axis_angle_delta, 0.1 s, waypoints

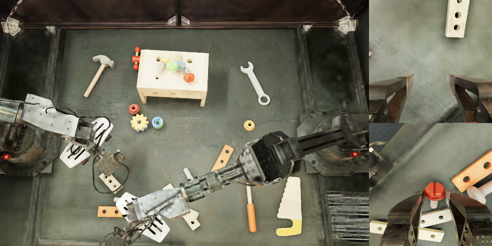R -226 97 25, -12 9 -99, 63 78 0, 32. L -26 238 79, 1 0 -100, -73 68 0, 50. Camera -221 -16 932, 30 0 -95, 0 -100 0

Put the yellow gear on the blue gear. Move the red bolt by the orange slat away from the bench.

right position: 0.0 0.0 0.3; rotation: 0.03 0.54 -0.84 0.6; gripper: 0.0
left position: -3.1 2.7 0.5; rotation: -0.04 0.00 1.00 10.4; gripper: 4.9
